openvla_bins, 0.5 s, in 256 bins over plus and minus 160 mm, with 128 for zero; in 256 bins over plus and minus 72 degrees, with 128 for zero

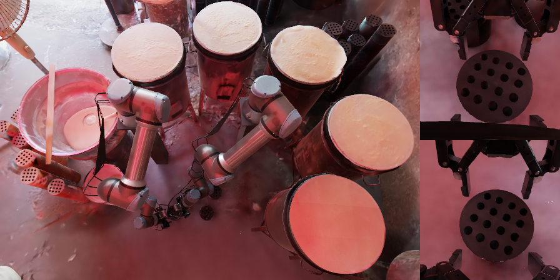R -213 497 1714, -38 51 77, -46 -83 32, 88. L -298 538 1697, 38 16 91, 46 83 -33, 87. Camera 1834, 0 -37 -93

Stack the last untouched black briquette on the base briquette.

125 130 130 128 128 128 255 131 128 130 128 128 128 255
